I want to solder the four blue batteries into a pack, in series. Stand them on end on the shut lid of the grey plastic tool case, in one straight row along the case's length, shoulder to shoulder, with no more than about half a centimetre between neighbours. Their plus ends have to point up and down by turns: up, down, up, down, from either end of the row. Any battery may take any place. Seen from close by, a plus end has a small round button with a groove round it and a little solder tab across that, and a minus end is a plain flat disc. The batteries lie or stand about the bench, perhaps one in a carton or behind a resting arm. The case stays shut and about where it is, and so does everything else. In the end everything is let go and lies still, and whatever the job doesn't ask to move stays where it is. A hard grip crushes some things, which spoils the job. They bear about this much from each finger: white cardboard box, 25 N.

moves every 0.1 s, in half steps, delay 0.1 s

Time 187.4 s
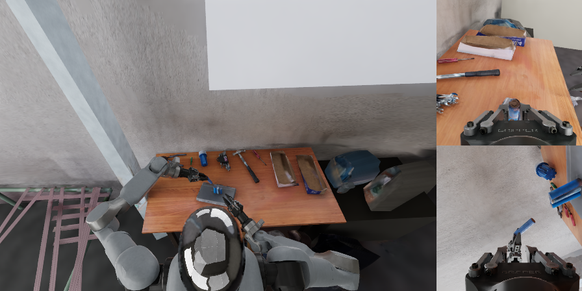C549 R505767383437490577460589479029e623737286 L482769410583555509517491402018e379716324

L503596502505514550490
L508600502504512547490
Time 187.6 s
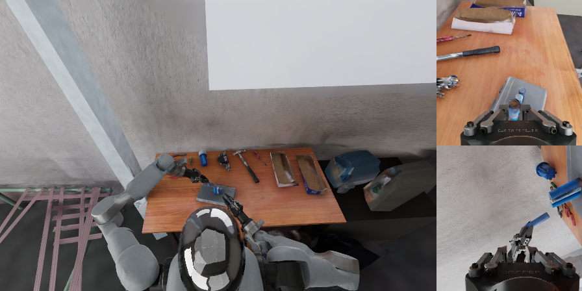C549 R505767383437489577460589479029e623737285 L482778411571570507513496401018e383714329

L519580500504508528490e544514532
Re494510482 L524558498503504511490e531524514
